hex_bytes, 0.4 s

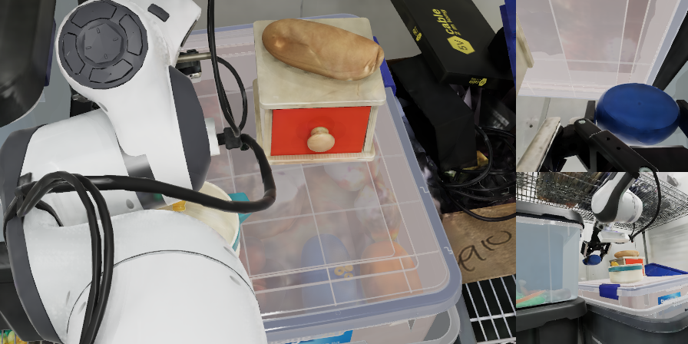R -137 676 672, -6 76 65, -98 8 -18, 73. Camera 1030, 0 79 62, 100 0 0

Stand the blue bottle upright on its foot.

8108058178008077F99C7
